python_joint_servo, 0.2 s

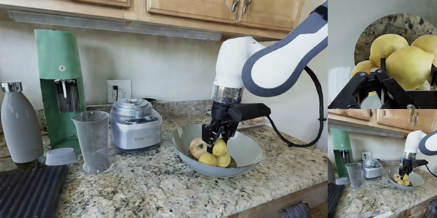R joints 16 14 16 -129 -7 144 30, 462 286 79, 1 0 -100, -10 99 0, 58. Camera 97 650 370, 87 -38 -32, -39 -92 5
arm.servo_j([0.272, 0.239, 0.281, -2.253, -0.116, 2.518, 0.529])
arm.gripper.move(0.058)

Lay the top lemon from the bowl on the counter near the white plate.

arm.servo_j([0.268, 0.228, 0.285, -2.258, -0.104, 2.506, 0.515])
arm.gripper.move(0.019)
